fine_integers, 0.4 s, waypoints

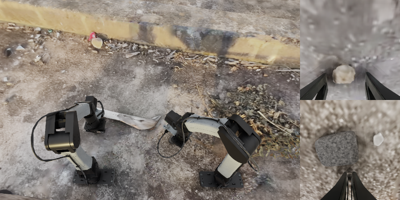R 184 -125 17, -1 -1 -100, 77 -64 0, 8. L 246 337 13, -4 -1 -100, 0 -100 1, 52. Camera -166 5 941, 56 4 -83, 3 -100 -3
18420,-12544,1735,28423,13306,-117,812,24570,33666,1348,31310,-45,-585,5218

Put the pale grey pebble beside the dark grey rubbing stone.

18052,-12830,1166,28425,13309,-228,1966,25160,33854,947,31314,-46,-263,942
